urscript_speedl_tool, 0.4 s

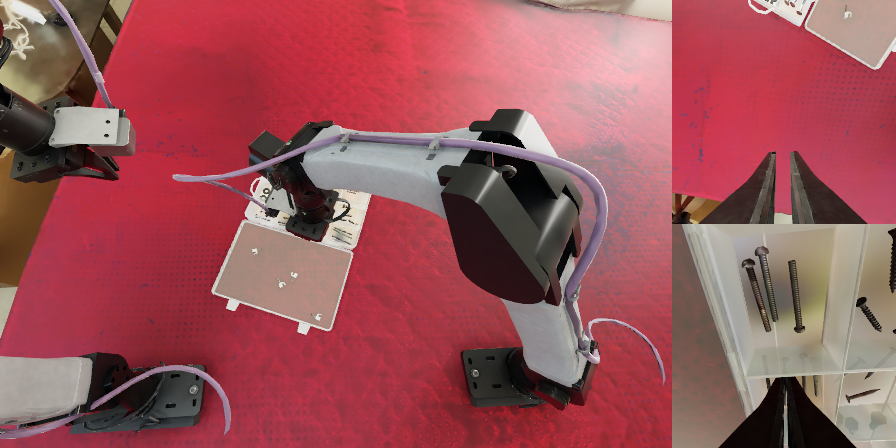R -29 546 226, 1 100 0, 36 0 93, 2. L -327 363 240, 20 97 10, 18 6 -98, 10. Camera 562, 2 92 40, 100 -2 0

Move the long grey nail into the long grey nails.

speedl(in_tool([-0.016, 0.002, -0.067, 0.00, 0.00, 0.00]), a=5) # right
rq_move(255) # right
speedl(in_tool([0.000, 0.000, 0.000, 0.00, 0.00, 0.00]), a=5) # left
rq_move(229) # left
